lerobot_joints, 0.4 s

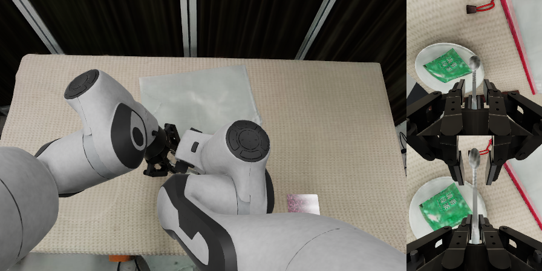R joints -9 -4 43 -156 31 160 -111, 365 -22 110, 7 20 -98, 95 -32 0, 10. L joints -16 0 -3 -147 -41 139 -102, 388 46 127, -14 -41 -90, 95 -32 0, 28. Camera 188 -16 860, 35 -1 -94, 3 -100 2
{"right_j1.pos": -9.1, "right_j2.pos": -4.1, "right_j3.pos": 42.7, "right_j4.pos": -156.5, "right_j5.pos": 31.1, "right_j6.pos": 160.5, "right_j7.pos": -111.4, "right_grip.pos": 12, "left_j1.pos": -16.1, "left_j2.pos": -0.3, "left_j3.pos": -2.9, "left_j4.pos": -147.2, "left_j5.pos": -41.4, "left_j6.pos": 138.9, "left_j7.pos": -101.7, "left_grip.pos": 33}

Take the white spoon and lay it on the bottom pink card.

{"right_j1.pos": -9.0, "right_j2.pos": -4.7, "right_j3.pos": 42.3, "right_j4.pos": -156.5, "right_j5.pos": 31.1, "right_j6.pos": 159.9, "right_j7.pos": -111.6, "right_grip.pos": 1, "left_j1.pos": -16.1, "left_j2.pos": 0.6, "left_j3.pos": -2.9, "left_j4.pos": -147.0, "left_j5.pos": -40.8, "left_j6.pos": 139.9, "left_j7.pos": -101.8, "left_grip.pos": 33}
